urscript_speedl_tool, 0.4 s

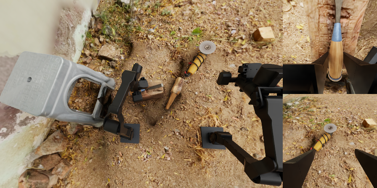R 384 580 241, 5 63 78, 100 -2 -5, 86. L -147 748 203, -7 100 -6, 23 -4 -97, 25. Camera 909, -14 96 24, 99 15 0

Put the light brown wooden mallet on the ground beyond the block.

speedl(in_tool([0.000, 0.000, 0.000, 0.00, 0.00, 0.00]), a=5) # right
rq_move(1) # right
speedl(in_tool([0.001, -0.001, 0.003, 0.01, 0.00, 0.00]), a=5) # left
rq_move(68) # left
